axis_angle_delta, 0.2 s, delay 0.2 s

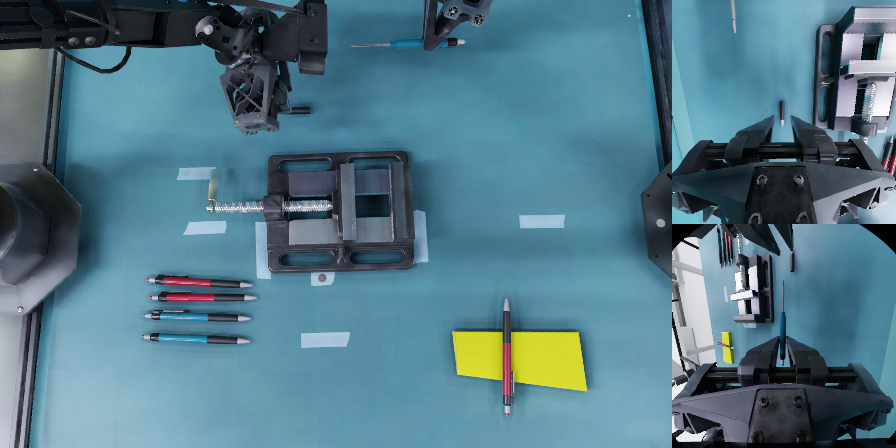R 223 -95 126, -47 33 -82, 86 0 -50, 9. L 181 92 50, 0 -35 -94, -100 0 1, 26. Camera -156 1 782, 22 3 -98, -1 -100 -4

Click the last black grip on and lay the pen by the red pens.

right position: 0.0 0.0 0.0; rotation: 0.51 0.82 -0.26 0.1; gripper: 0.0
left position: 0.1 -0.1 -1.0; rotation: 0.41 0.66 0.63 0.2; gripper: 2.7
